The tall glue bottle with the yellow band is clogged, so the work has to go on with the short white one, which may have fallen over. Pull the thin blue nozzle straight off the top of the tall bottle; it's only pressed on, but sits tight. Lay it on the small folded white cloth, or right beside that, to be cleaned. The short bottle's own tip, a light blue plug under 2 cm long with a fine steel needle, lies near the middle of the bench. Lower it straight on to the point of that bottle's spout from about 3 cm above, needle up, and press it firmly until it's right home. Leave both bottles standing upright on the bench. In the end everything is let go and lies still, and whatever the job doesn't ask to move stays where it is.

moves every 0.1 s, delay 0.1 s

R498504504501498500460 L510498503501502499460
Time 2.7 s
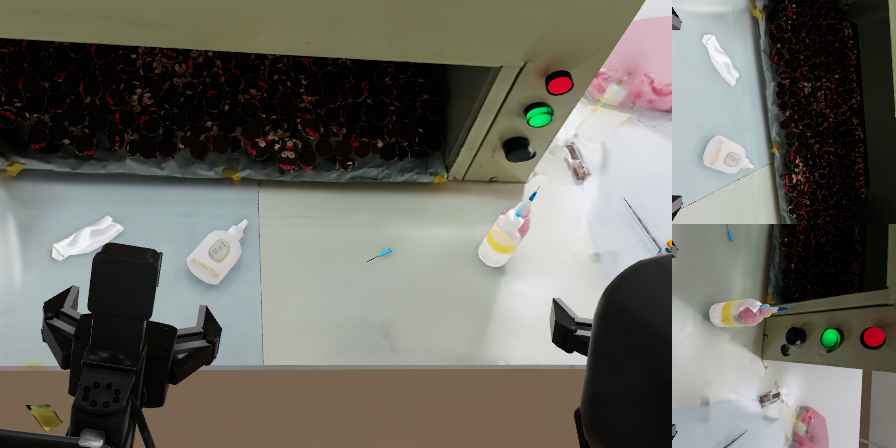C558 R595694356481556580597500523107e618655230 L485697346505556582600501493107e476654218

R495508508503496501460 L520497506502505499460
R493512511504495501466 L529495508504507498460e487502510
R492514513504494501486e528499514 L534495509504508498460e485502512
R493512511504495501500e531498515 L529497507503507499460
R495513512504494500500 L529495509503507498467
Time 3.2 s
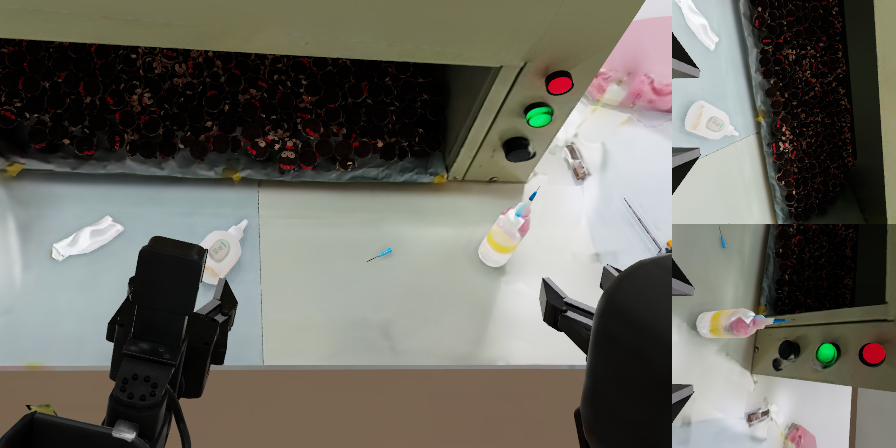C558 R592698362473550582595500531066e624655234 L498694350516551584598499482038e472655222

R490516514505493502500 L533495509504508498483
R492515515505494501500 L531495509504507498494
R494514512503494501500e512502518 L529497507503506498500e493504516
R494510511503495501500e513501517 L525496508503506499500e491503516
R496509509503496500500 L522497506502506499500
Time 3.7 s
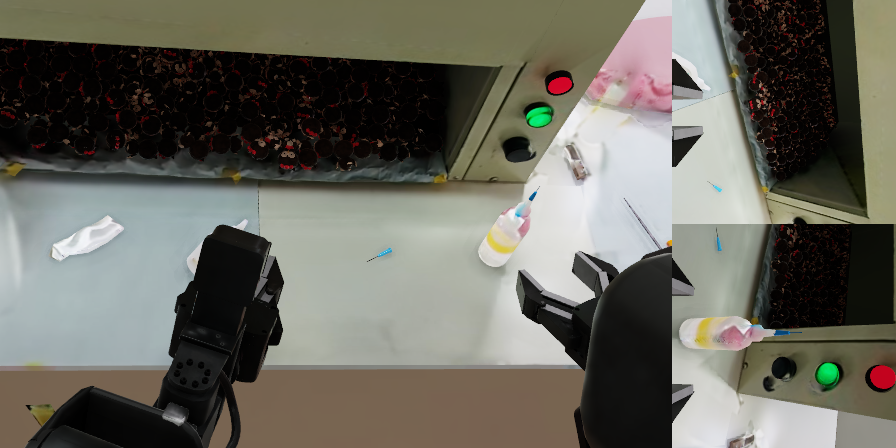C558 R588705368462542583591500542066e629657242 L514692355528545585595498470021e471658228

R495507506502497501500 L518497505502504499500
R497505505501498500500 L512498504502503499500
R497504505501498500500 L511498503
R497504504502498500500 L509498503501502500500
R498504503e507499507 L509498503e495501507
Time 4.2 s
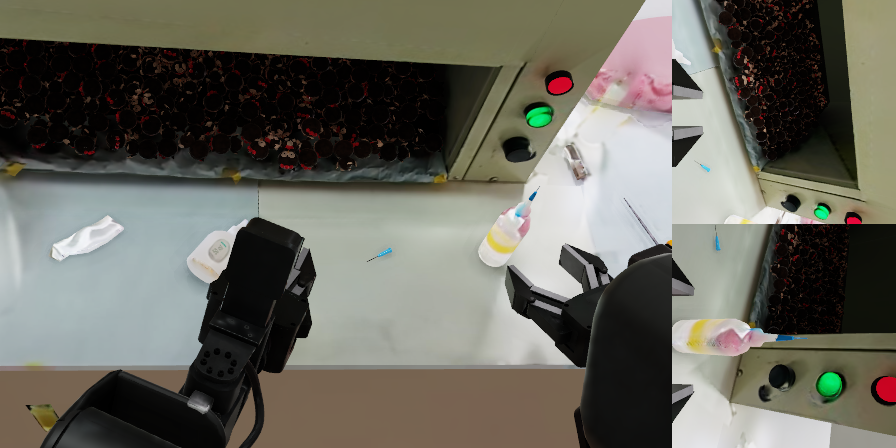C558 R586708371459539582589500545066e630657246 L519691357532543584594498465021e470659232

R498504503501498500500e507499507 L508499503501502499500e495500507
R499502504 L508499502
R498503503501498500500 L507500502501502500500
R498502502 L506499501
R499502501 L503500501
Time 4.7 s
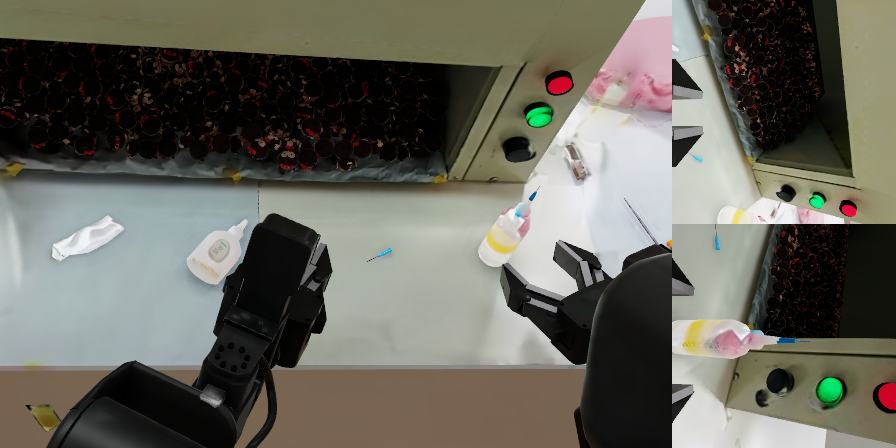C558 R585709372457538582588499547066e631658249 L522690358535541584593498463021e470659234

hold
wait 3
R496501508 L512499501501503499500
R493503516 L523499503502506498500
R492502518 L532498504504508497500
R493501516 L535498505505508497500
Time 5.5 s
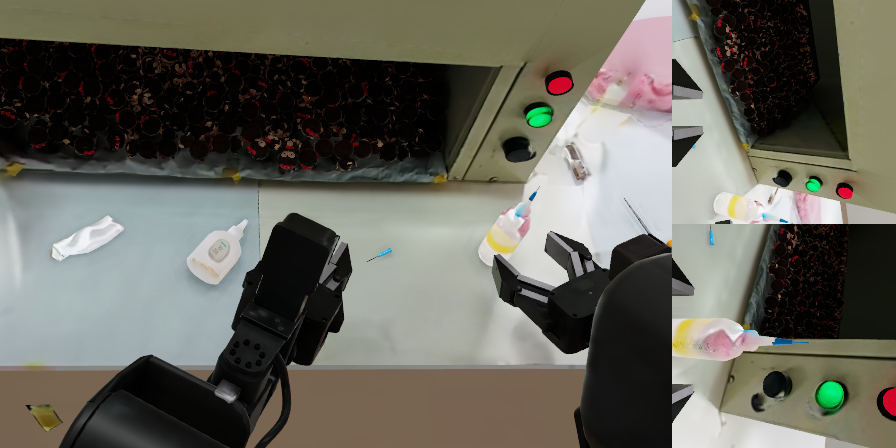C558 R582710377456537582588499547066e629659254 L532690360543536583589497455021e471661238

R494501514 L535499504504508498500
R494501512500500501484 L535499505503508498500
R494501511500500501484e502500513 L536498505504508498500
R495500511500500500489e504500513 L536498505505508497500e504503523
R498499507500500499460 L537499505504509497500e504503525
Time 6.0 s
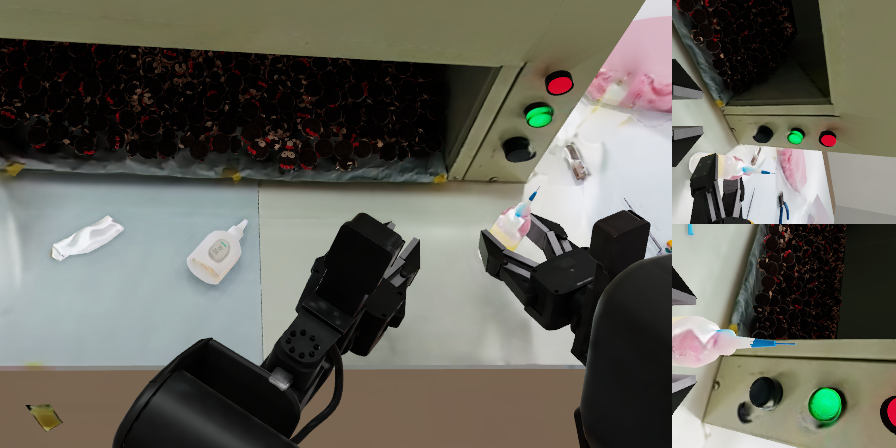C558 R579710383456537582588500548045e627660259 L551689363556528578581498442021e475663247

R500500502500501500460 L536499506504509499500
R501501500500501500461 L535497507504508498500
R501500500500500500466 L535498509503507498500
R501500500500500500466e506498502 L532499511503505499500
R500501500500500500466 L521498508502503499500e503499523
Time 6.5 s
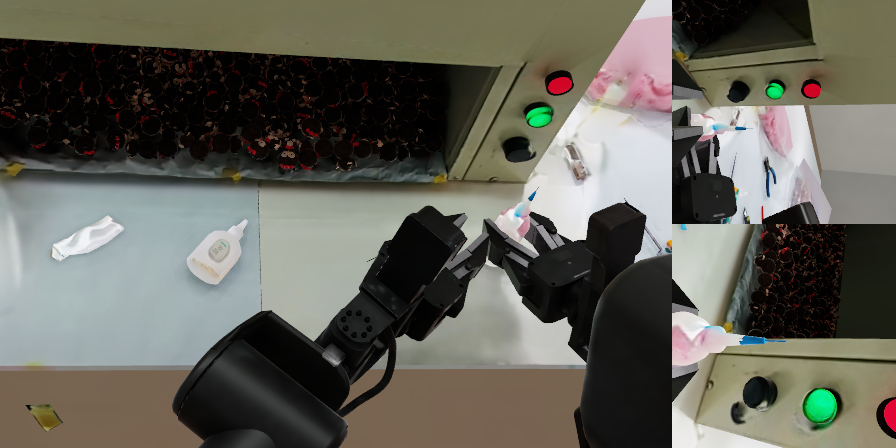C558 R579710383456537582588500547035e628660261 L566689367566523572574500433021e480664258

L516499508501502499500e499498523
L515500511
L516498511
L512498508500501499500
L508499507e498497517
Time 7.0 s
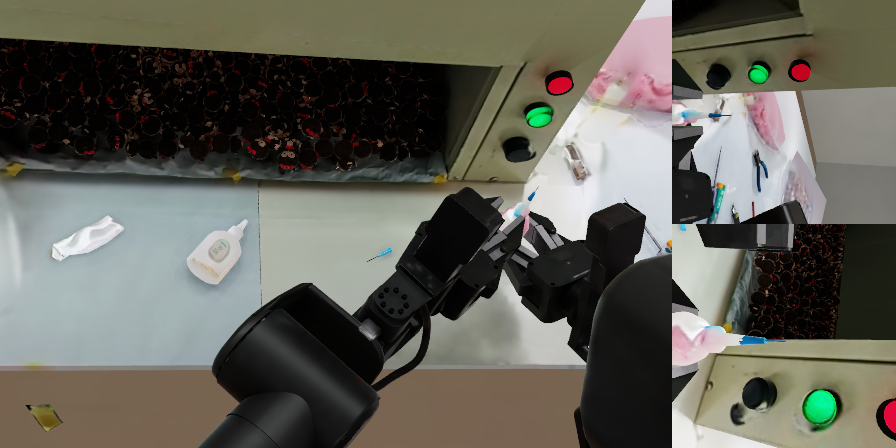C558 R579710383456537582588500548035e629660261 L573688372567521571572500431021e482664267

L507499507e496496518
L506499506
L506500505
L506500505
Re505498501 L506499505e498496513
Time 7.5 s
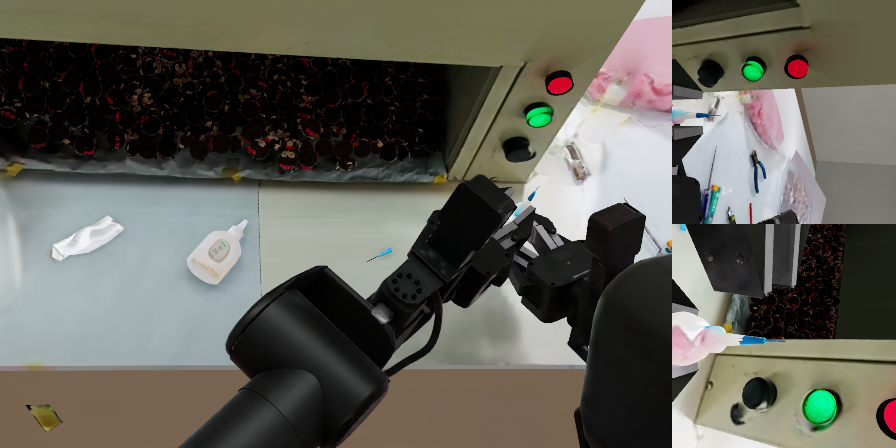C558 R579710383456537582588500547035e629660261 L576688375568521571572500431021e483663272

Re505498502 L505499504e496496514
L502499503
hold
hold
hold
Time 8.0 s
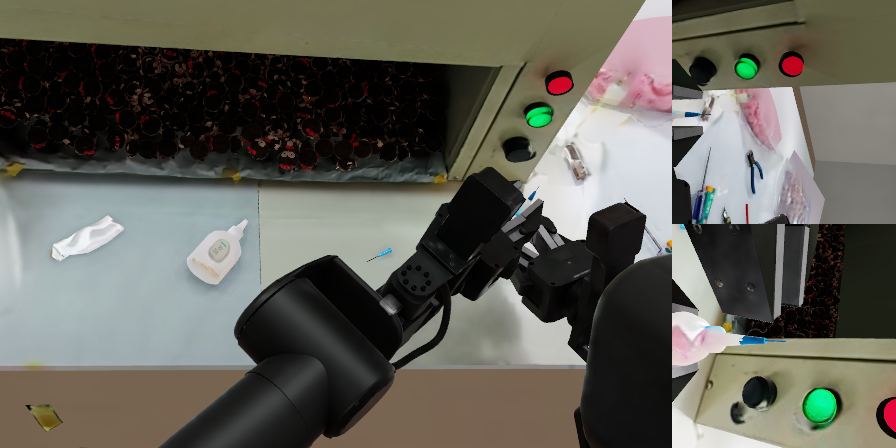C558 R579710383456537582588500547035e630659262 L578688376568521570572500431021e483661276

hold
L506502505500500500494
L512503510500500501494
L515499510
L513498510
L507499506e501495513
L503499501e496496509
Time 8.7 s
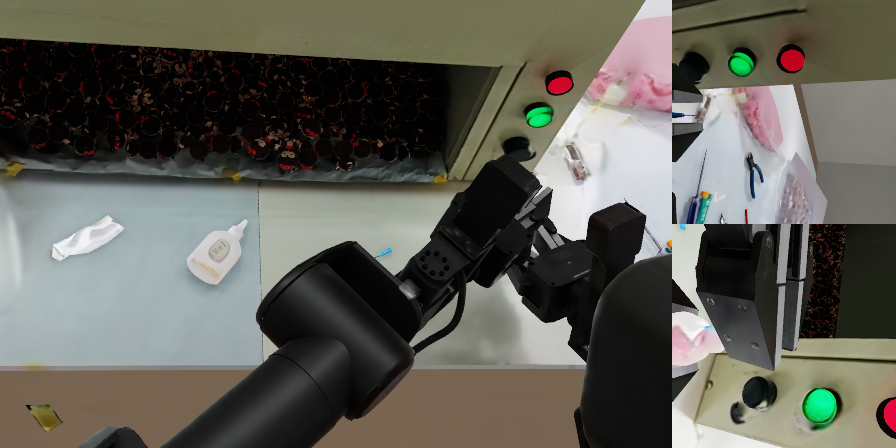C558 R579710383456537582588500547035e630659262 L582688381567521571572500431016e487660280

L500500500501501500484
L500500499500500500484
L500500500500500500493
hold
hold
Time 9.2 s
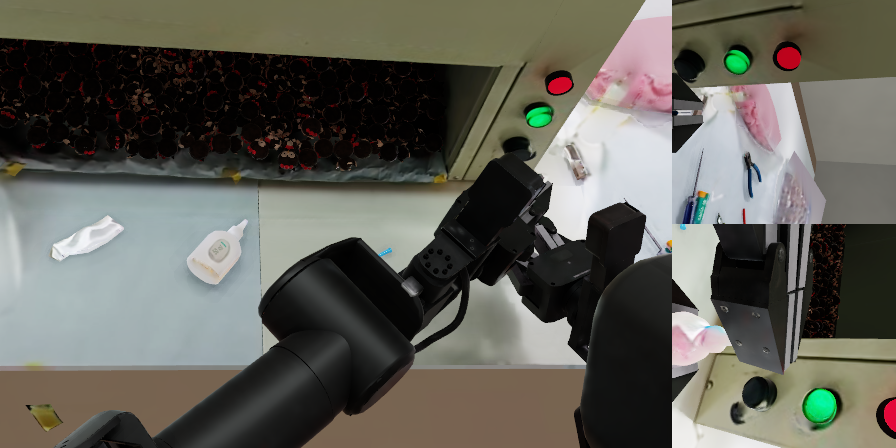C558 R579710383456537582588500547035e630659262 L582688381568521570572500431004e486660282

hold
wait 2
R500501499 L500494500
R500503499 L500488500
R501503500 L500483500
R503504500 L502478501
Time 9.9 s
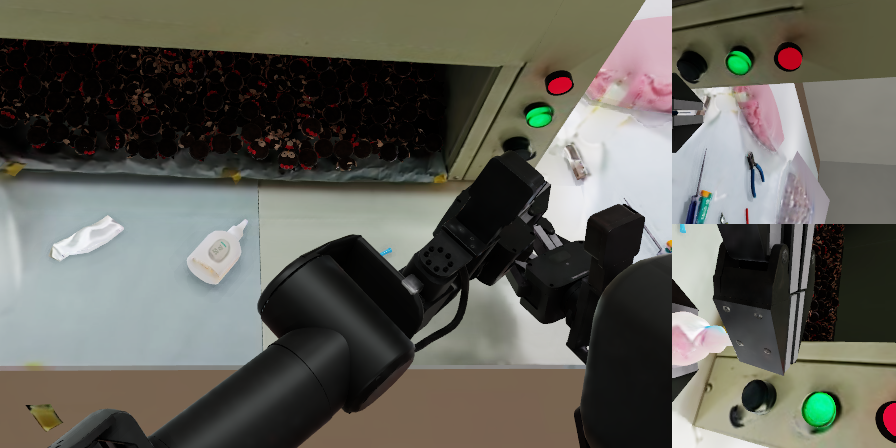C558 R578710383455536582588500548035e630659262 L581688381567524570572500431004e485659282

R505504501 L503474501e490494511
R506506500 L504473501502500497497e490494512
R508508499497502498490 L506473501504501498497
R509510499497502498490 L507475501504501497497
R510511498497502498490 L507474501503501496497
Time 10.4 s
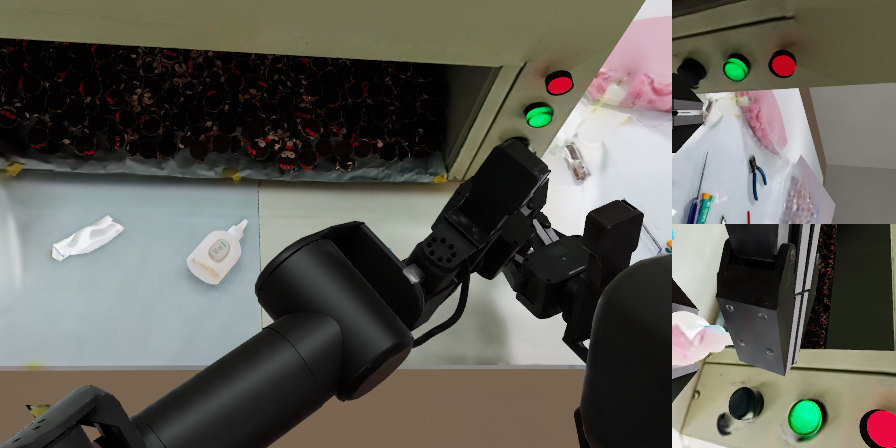C558 R576707384454534582587500549035e630659262 L580686381566526571573501432004e481658285

R510512498497502498490 L507472501503501496497
R510511498497502498490 L507470502504501496497e494494510
R510511498497502498490 L506468503504501496497e494493512
R505502500 L503484501
R503501500
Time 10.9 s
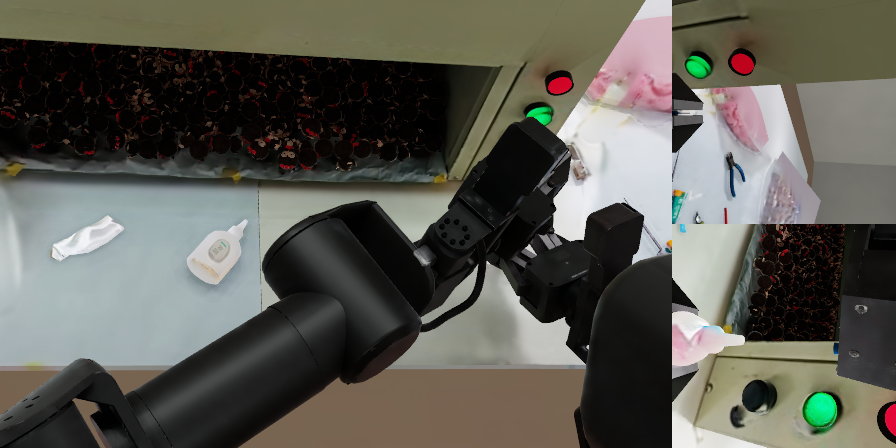C558 R578710383456537582588500548035e630659262 L582676382567521571572501431004e479656287

R503501500
R502501500
R502501500
R502501500
R502501500
R502501500
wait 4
R500500500500500500514 L488502498498501502497
R500500500500500500511 L477503496496501504497
R500500500500500500526 L467503497496501506497
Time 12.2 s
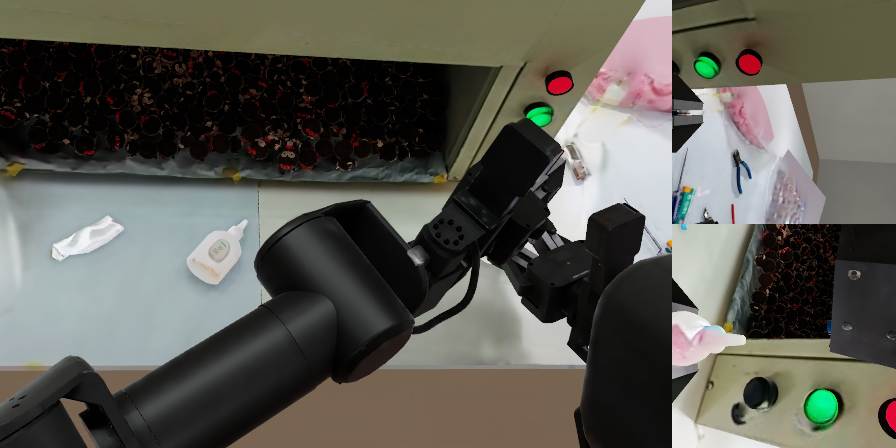C558 R580712383456538582588500547047e630659262 L576678379567527569571500430004e473655287

R498495502501500500519 L466502495496501506497
R498495502501500500512 L465502496496501506497
R498497501 L465502497496502506497
R499497501 L464503499497502506497
R499497501 L464503499497501505497
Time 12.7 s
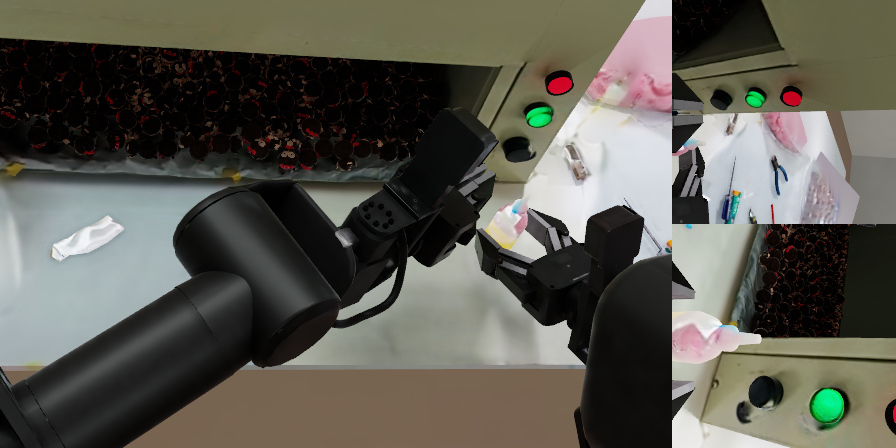C558 R580711383457538582588499547062e630659261 L560680376566539564569502428004e460651285

R498497501 L478501500498500503497
R501497495 L478502501498501503497
R504497489 L471504499497502504497
R506497486 L462506501497501505497
R503497492 L478502501498500503497e489496494
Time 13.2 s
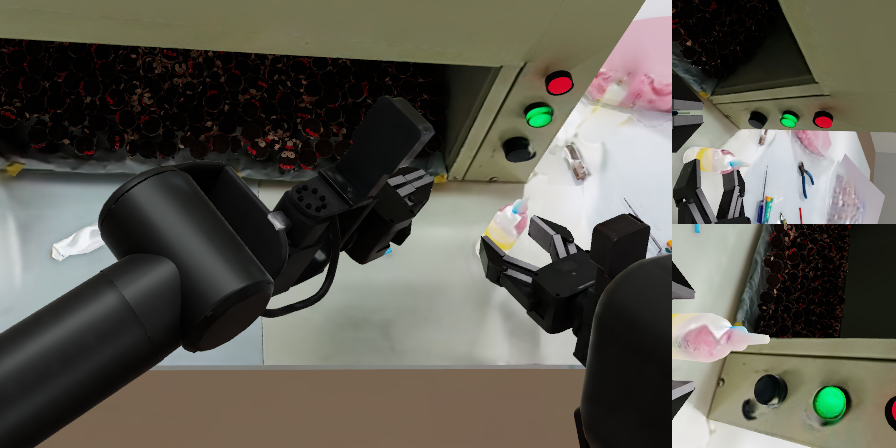C558 R581711379457538582588499547062e632658258 L545683374565548559567502426004e450646282

R504495490 L478502501499500503497e490496494
R506492485 L473504498497502503497
R508493481 L463508501496501505497
R505495489 L477503502499500503497
R504494491 L477503502499500503497
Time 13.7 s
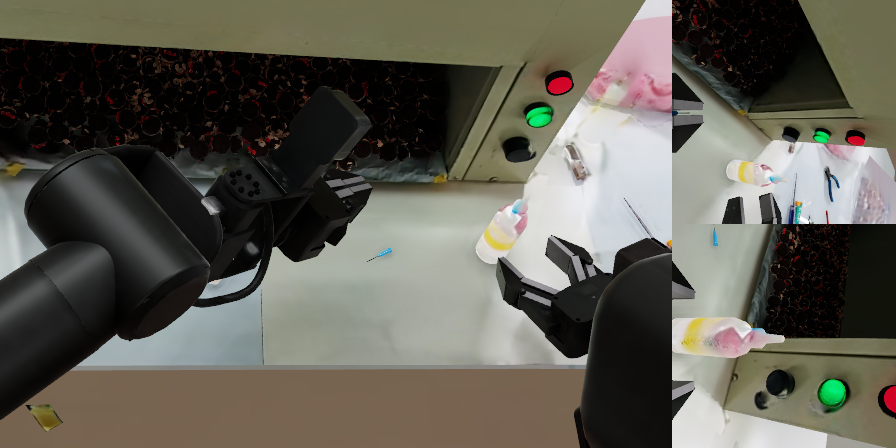C558 R585710373457538582588499547062e636656252 L532686373562555556566502425004e443641279

R504490490 L471505499497502504497
R505490487 L463508501497501505497
R502493492 L477503503499500503497
R500496498 L477504501498500503497
R499497501 L470505500497501504497
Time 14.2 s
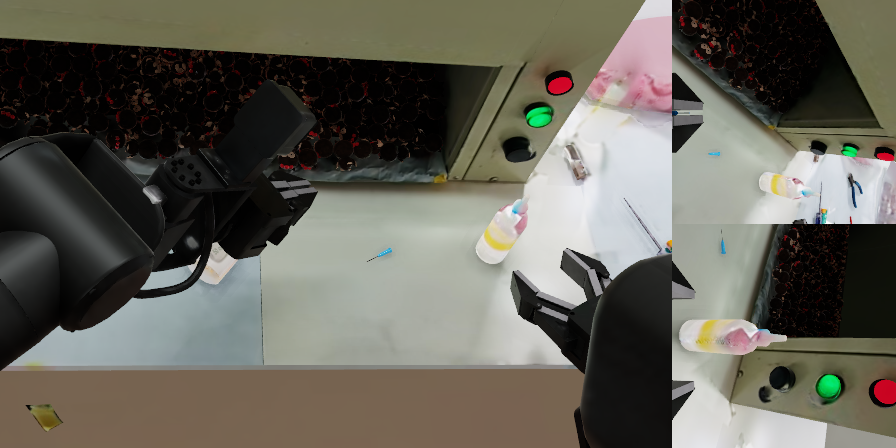C558 R587707369457538582588499547062e638654248 L518690371560562551563502423004e436636277

R499497501 L462507502497501505497
R499498501 L477504502498500503497
R499498501 L476504502498500503497e495496495
R499497501 L470505500497502504497
R499497501 L461508501497501505497
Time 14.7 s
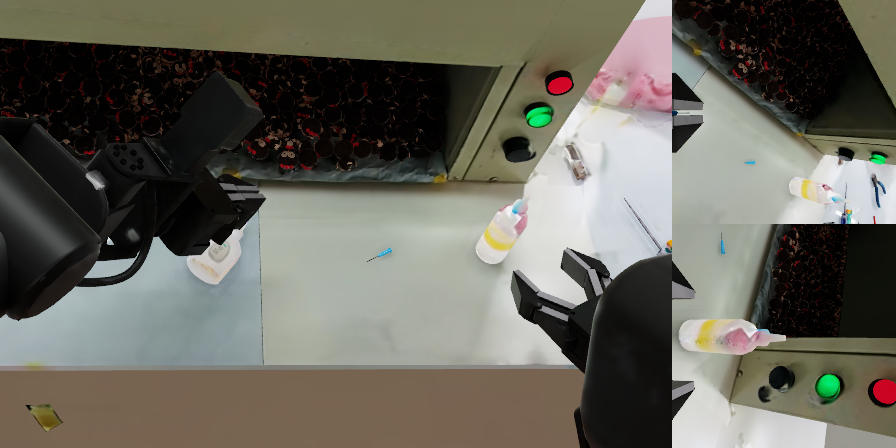C558 R587707369457538582588499547062e638654248 L504693370557568546561501421004e432631275

R499498501 L476505502498500503497
R498498501 L477505502498500503497
R498497501 L471506500497501504497
R498497501 L462508501497501506497
R499498501 L477504501499501503497
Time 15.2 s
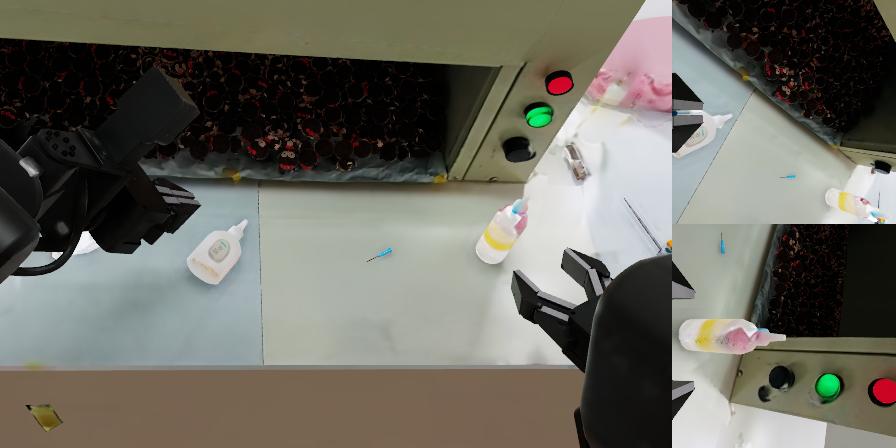C558 R587707369457538582588499547062e638654248 L489696369553574540560501420004e429627274

R499498501 L477505501499500503497
R498497501 L470507499497501504497
R498497501 L462509500496501506497
R498497501 L477504501498500504497
R498498501 L479504501498500503497
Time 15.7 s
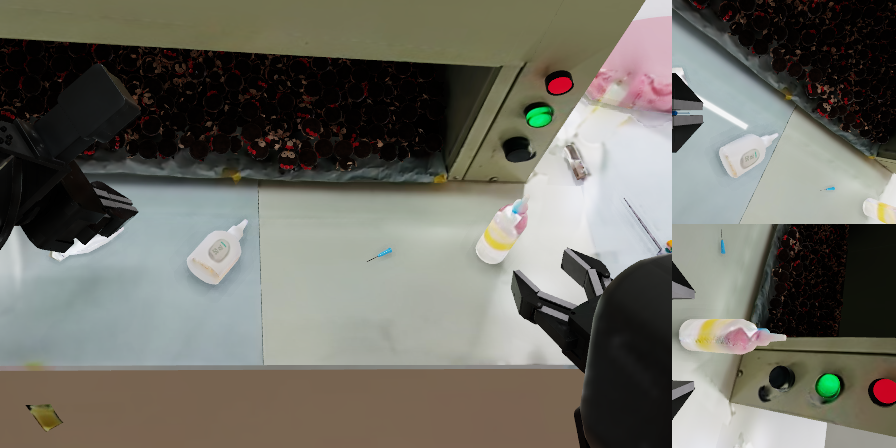C558 R587707369457538582588499547062e638654248 L476699368549580536559501419004e427623273

R499498501 L475505500498501503497
R499498500 L472505501498501503497
R499498500 L479505500498501503497
R499498501 L485503501
R499498501 L488502500499500501497
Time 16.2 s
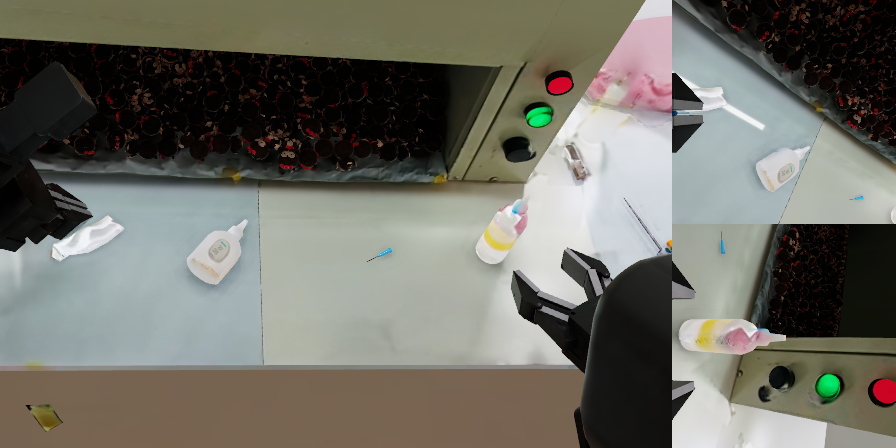C558 R587707369457538582588499547062e638654248 L466702367546583532557500418004e426622273

R499498501 L488502500499500502497
R499498501 L490502501
R499498501 L492501501499501501497e501504499
R499498500 L491502500
L494502501
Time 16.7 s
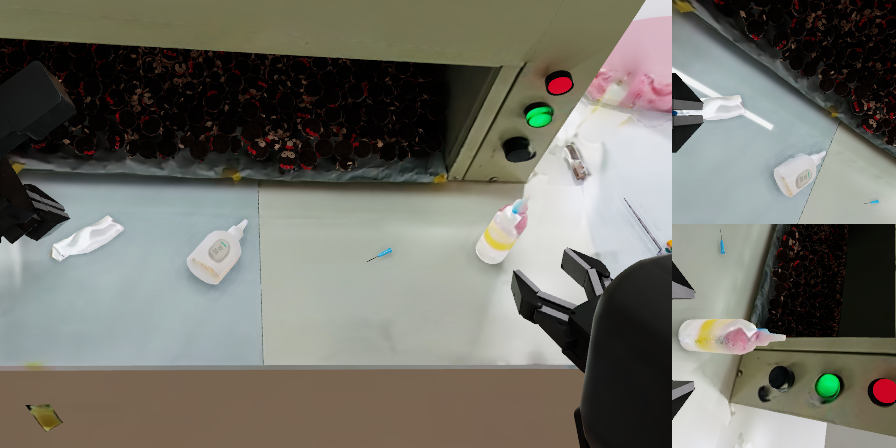C558 R587707369457538582588499547062e638654248 L461702367544584530556500417004e426622273

L493502500500500501497
L495501501
L498500501
hold
hold
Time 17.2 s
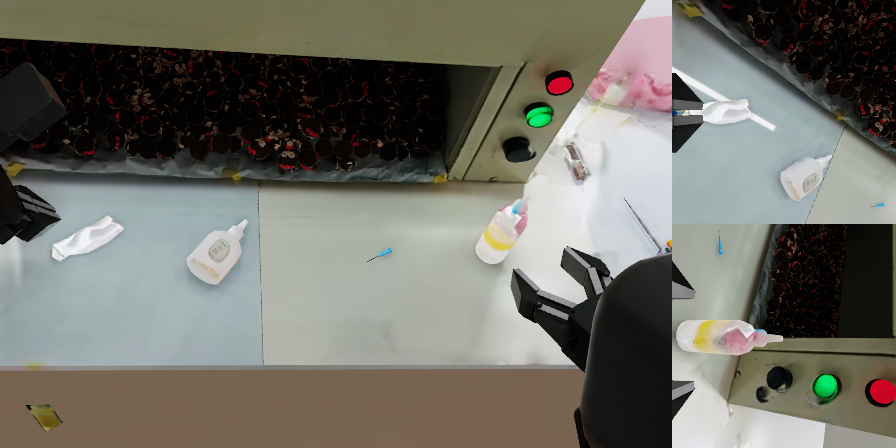C558 R587706369457537582588499547062e638654248 L459703367544585530556500417004e427623274

hold
L505506504498499503497
L511512508496497506497
L521517512495496507497
L523519513494496508497
L519517510496498506497
L512514508498499504497
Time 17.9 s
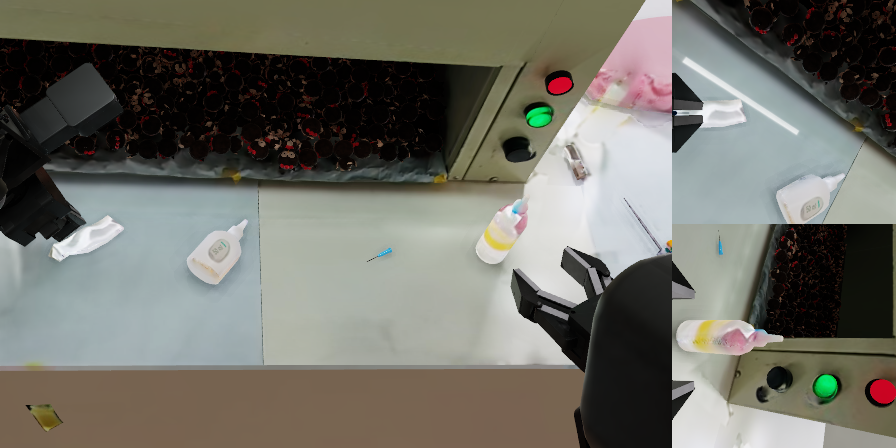C558 R587706369457537582588499547062e638654248 L466712372530592524561500421004e433629282

L503515503
L502515501
L500509500
L501504499
L501501500500500500514
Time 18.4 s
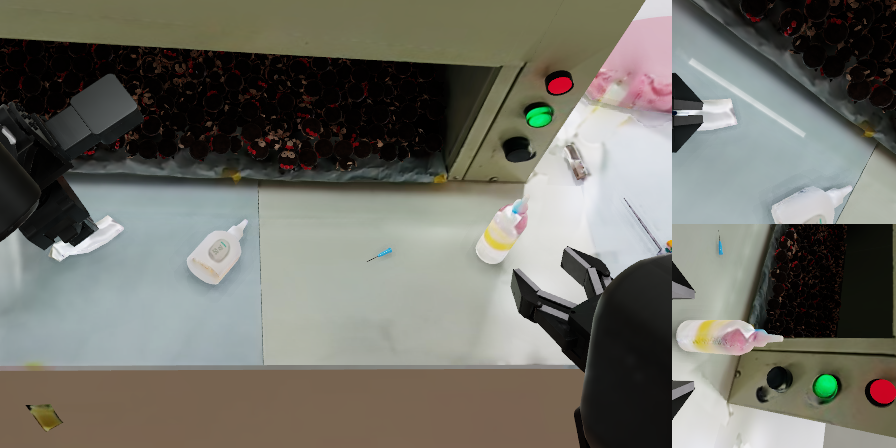C558 R587706369457537582588499547062e638654248 L467717372529593523562500421004e437631285

L501501500500500500510
L501501500500500500506
hold
hold
hold
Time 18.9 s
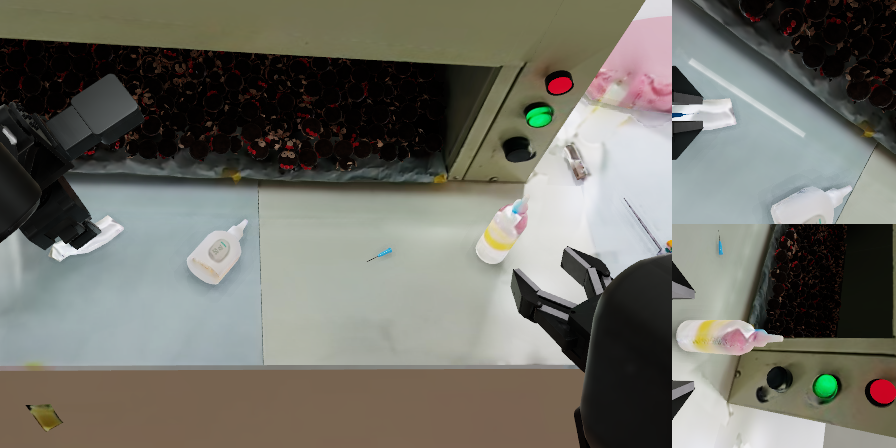C558 R587706369457537582588499547062e638654248 L467716372529593523562500421013e437631285

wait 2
L498489498
L496478495
L510480495498495503540
L526487494496491506540
L530491497498496503540
L528495499498495503532
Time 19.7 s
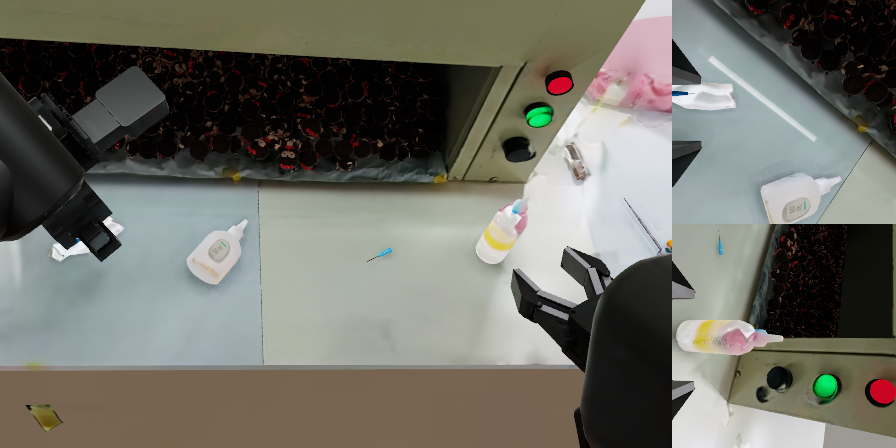C558 R587706369457537582588499547062e638654248 L474711369519596520569501428060e441633288

L529499497496491506520
L541498496496492504509
L536498497496492504500
L531499497496493504500
L526500497497494503500
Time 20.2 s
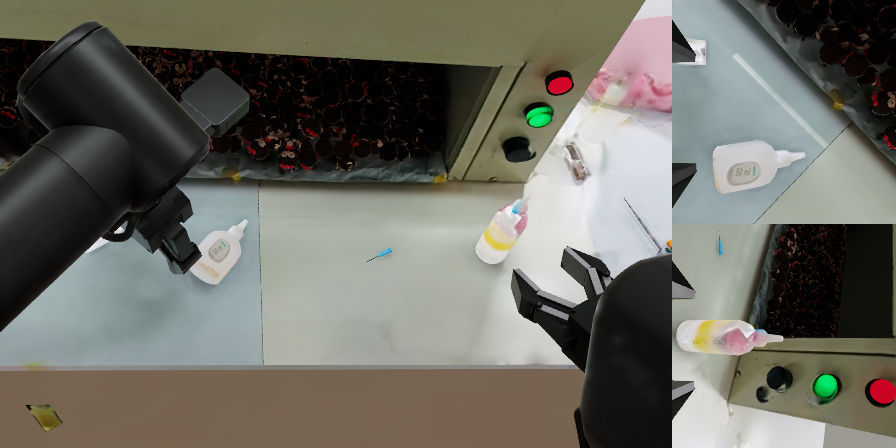C558 R587706369457537582588499547062e638654248 L490712367508599514579503439075e452638297

L518498500498494503500
L509497502498496503500
L509498501499497502500
L509499500499497502500
L509500499498498501500
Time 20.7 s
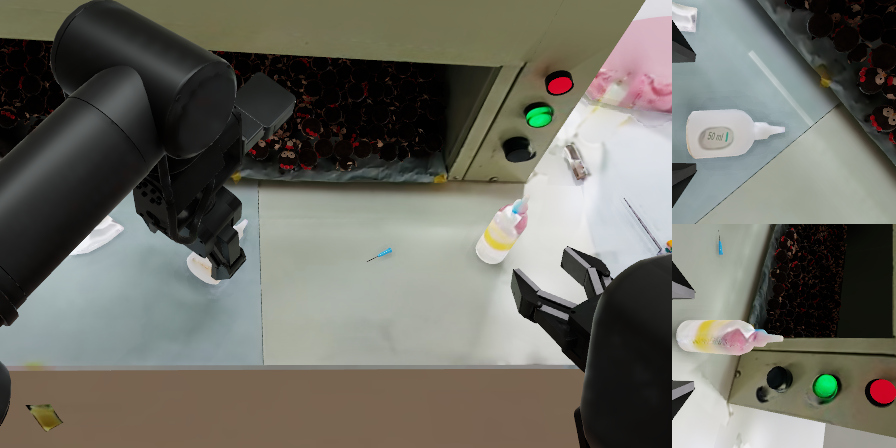C558 R587706369457537582588499547062e638654248 L496712366502599512583505444075e458636303

L507499500499498501500
L507499500499498502500
L507500500
L507499500499498501500
L504499499
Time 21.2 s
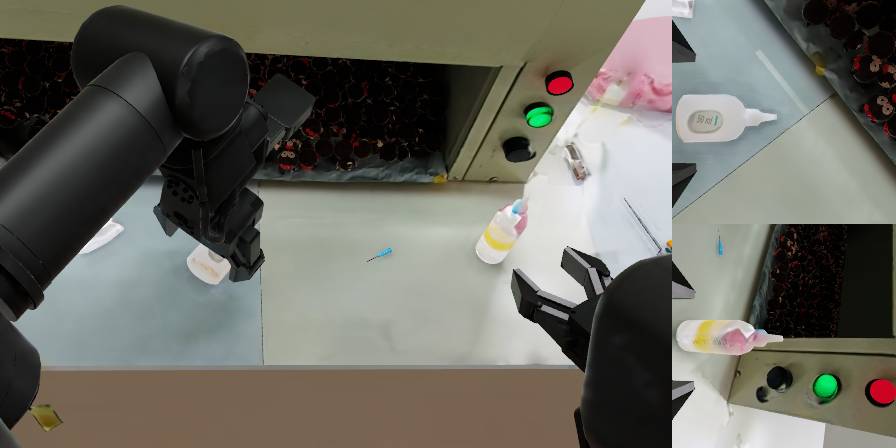C558 R587706369457537582588499547062e638654248 L500712366499600510585506447075e461635306

L502499501
hold
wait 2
L501504502498500501500
L502509504496500502500
L503513506495500504500
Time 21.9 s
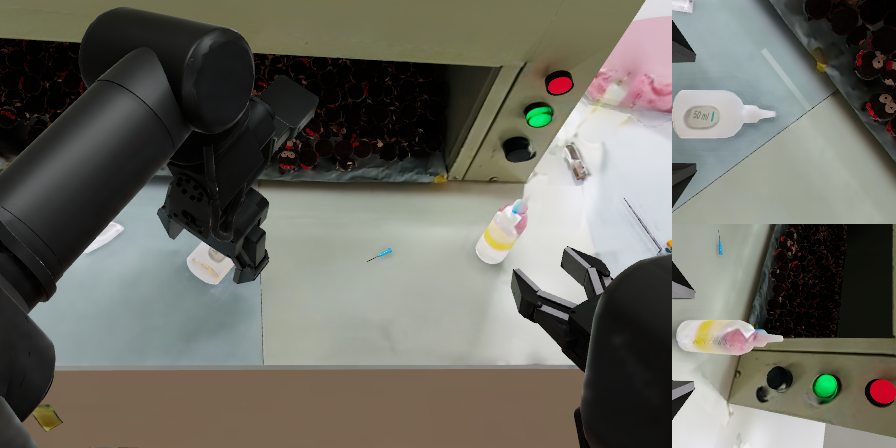C558 R587706369457537582588499547062e638654248 L500714367498600506585505447075e465634309

L502514507494500505500
L503512506494500505485e523479521
L502509507495500505485e524478521
L497507509496500505490
L500506508496500505500
